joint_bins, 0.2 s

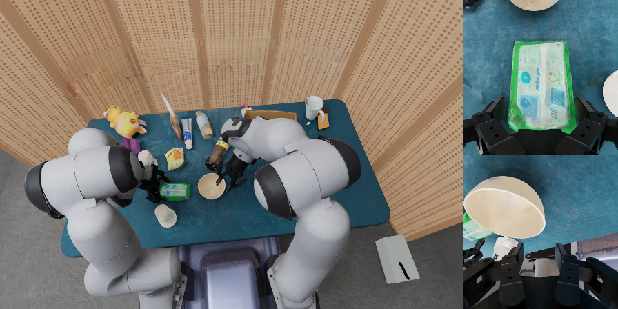R joints 41 10 -25 -139 50 114 -26, 336 -7 117, -46 54 -70, -67 -73 -13, 40. L joints 4 15 9 -148 -55 136 112, 370 253 23, -4 -56 -83, -100 8 0, 85. Camera -99 -30 1120, 50 -2 -86, -6 -100 -2

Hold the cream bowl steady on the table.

128 128 128 128 128 128 128 121 128 126 129 127 130 127 126 254
